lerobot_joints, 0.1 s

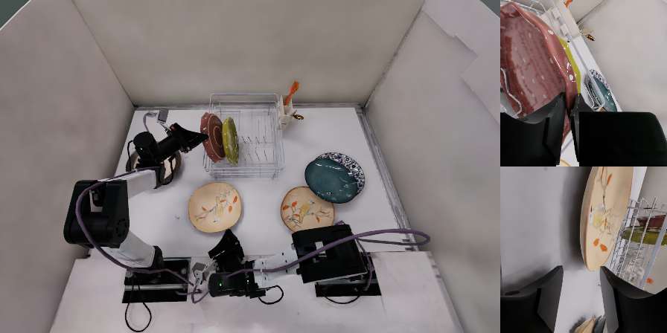R joints 98 114 52 9 55 -37, 105 73 39, 77 44 -47, 44 17 88, 42. L joints -2 94 42 52 45 -50, 409 156 215, 69 -73 1, -47 -44 76, 11. Camera -105 8 852, 52 -2 -86, -3 -100 0
{"right_j1.pos": 97.5, "right_j2.pos": 114.2, "right_j3.pos": 51.8, "right_j4.pos": 8.5, "right_j5.pos": 55.0, "right_j6.pos": -37.4, "right_grip.pos": 46, "left_j1.pos": -1.8, "left_j2.pos": 94.1, "left_j3.pos": 42.4, "left_j4.pos": 52.3, "left_j5.pos": 45.1, "left_j6.pos": -49.9, "left_grip.pos": 12}

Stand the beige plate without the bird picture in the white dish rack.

{"right_j1.pos": 96.4, "right_j2.pos": 112.4, "right_j3.pos": 50.2, "right_j4.pos": 13.1, "right_j5.pos": 51.7, "right_j6.pos": -39.9, "right_grip.pos": 47, "left_j1.pos": -1.8, "left_j2.pos": 94.1, "left_j3.pos": 42.4, "left_j4.pos": 52.3, "left_j5.pos": 45.1, "left_j6.pos": -49.9, "left_grip.pos": 0}
